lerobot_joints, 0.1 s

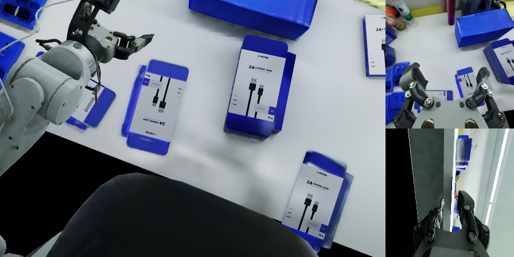R joints -133 -70 95 -77 -154 57 -39, 136 -264 2, 86 50 -10, 9 5 99, 31. L joints 89 -57 -82 -128 62 16 -56, 454 248 224, 81 -12 -57, -16 -99 -2, 120. Camera 185 0 1037, 14 5 -99, 35 -94 0
{"right_j1.pos": -133.1, "right_j2.pos": -69.8, "right_j3.pos": 94.9, "right_j4.pos": -76.8, "right_j5.pos": -154.4, "right_j6.pos": 56.7, "right_j7.pos": -39.5, "right_grip.pos": 26, "left_j1.pos": 89.0, "left_j2.pos": -57.3, "left_j3.pos": -82.4, "left_j4.pos": -127.7, "left_j5.pos": 62.3, "left_j6.pos": 16.1, "left_j7.pos": -55.7, "left_grip.pos": 100}

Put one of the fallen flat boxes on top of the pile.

{"right_j1.pos": -130.0, "right_j2.pos": -70.9, "right_j3.pos": 96.0, "right_j4.pos": -75.8, "right_j5.pos": -153.6, "right_j6.pos": 55.8, "right_j7.pos": -41.6, "right_grip.pos": 27, "left_j1.pos": 89.0, "left_j2.pos": -57.3, "left_j3.pos": -82.4, "left_j4.pos": -127.7, "left_j5.pos": 62.3, "left_j6.pos": 16.1, "left_j7.pos": -55.7, "left_grip.pos": 100}
